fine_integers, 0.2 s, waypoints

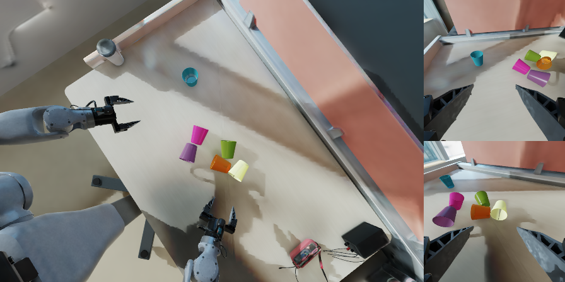R 435 -212 156, 66 38 -64, 46 -88 -5, 82. L 352 302 184, 78 -20 -60, -26 -97 0, 83. Camera 506 -28 997, 5 6 -100, 82 -57 0
43457,-21189,15588,-25736,-6035,-11795,8211,35230,30174,18430,26870,-3529,13537,8260

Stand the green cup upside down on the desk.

45322,-19251,14799,-25685,-6398,-11656,8211,35230,30174,18430,26870,-3529,13537,8260
